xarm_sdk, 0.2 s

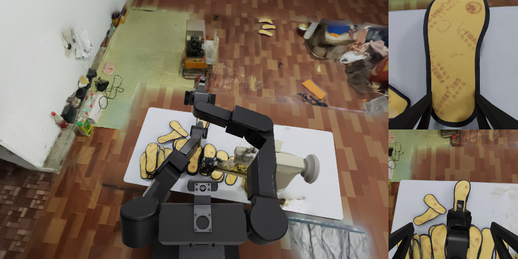R 594 -4 377, 55 0 -84, -10 -99 -6, 99. L 604 -19 45, 53 -11 -84, -20 -98 1, 52. Camera -120 41 1312, 50 -2 -86, 0 -100 2
right.set_servo_cartesian([594.4, -4.0, 376.7, -176.0, -32.9, -7.9])
right.set_gripper_position(843)
left.set_servo_cartesian([603.8, -19.4, 45.0, 179.6, -32.6, -11.0])
left.set_gripper_position(446)

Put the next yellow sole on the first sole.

right.set_servo_cartesian([594.4, -3.8, 376.7, -176.0, -32.9, -7.9])
right.set_gripper_position(850)
left.set_servo_cartesian([602.9, -21.1, 33.8, 179.2, -31.8, -10.7])
left.set_gripper_position(357)
